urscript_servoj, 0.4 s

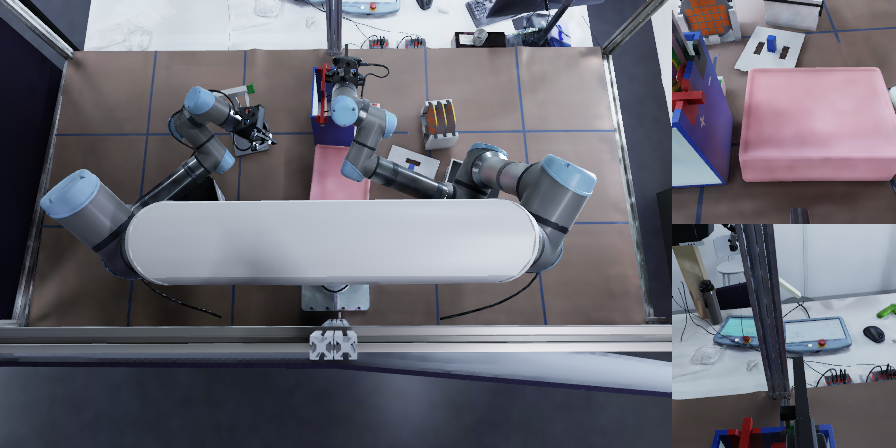R joints 36 -37 100 -94 64 -291, 648 -47 386, 80 -4 -59, -9 -99 -5, 14. L joints -54 -109 -110 -125 -145 18, 434 205 302, -6 -57 -82, -99 11 0, 0. Camera -141 -15 1607, 21 1 -98, -1 -100 -1
servoj([0.6212, -0.6444, 1.7519, -1.6374, 1.1121, -5.0851]) # right
rq_move(213) # right
servoj([-0.9370, -1.9072, -1.9281, -2.1868, -2.5392, 0.3207]) # left
rq_move(255) # left

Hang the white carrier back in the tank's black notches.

servoj([0.5698, -0.7136, 1.6445, -1.4731, 1.0676, -5.0553]) # right
rq_move(255) # right
